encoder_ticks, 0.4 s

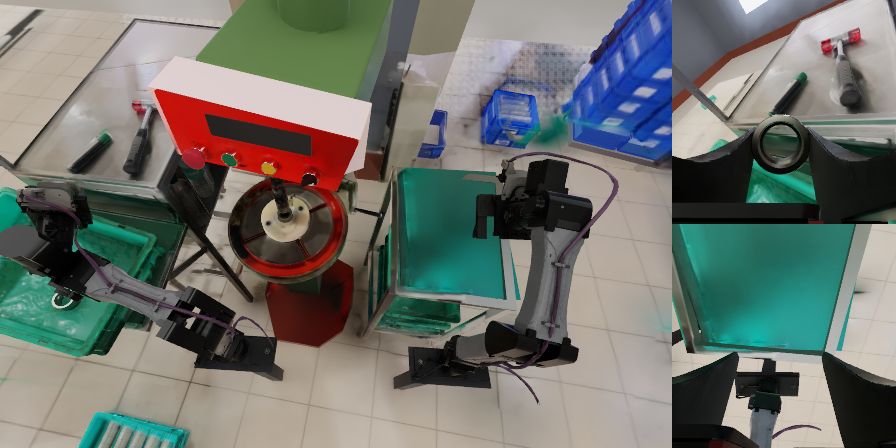R joints -10 85 111 -88 -5 -10, 269 -351 307, 48 0 -88, 2 -100 1, 87. L joints 73 75 72 18 56 14, 242 632 427, 95 27 14, 30 -85 -44, 50. Camera -126 21 976, 51 2 -86, 6 -100 1
1934,3011,3311,1046,1997,1931,87,2875,2904,2870,2248,2690,2210,50

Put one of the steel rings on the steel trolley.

1934,3011,3311,1046,1997,1931,87,2778,2886,2766,2405,2486,2086,7
